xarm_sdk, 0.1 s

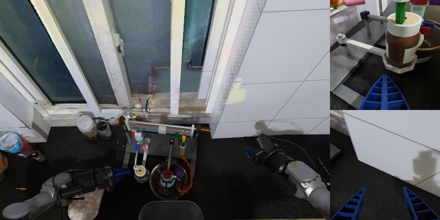R 436 -407 182, 69 25 -68, 46 -88 13, 61. L 347 171 90, 31 -87 -38, -94 -33 -1, 0. Camera 45 -24 1316, 45 1 -89, -1 -100 -2
right.set_servo_cartesian([435.7, -406.6, 181.5, 168.9, -46.3, 35.4])
right.set_gripper_position(507)
left.set_servo_cartesian([346.6, 171.0, 89.9, -179.0, -67.7, -71.6])
left.set_gripper_position(0)

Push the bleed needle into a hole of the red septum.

right.set_servo_cartesian([446.4, -470.7, 141.7, 171.1, -45.3, 15.2])
right.set_gripper_position(513)
left.set_servo_cartesian([346.6, 170.8, 90.1, -179.0, -67.7, -71.6])
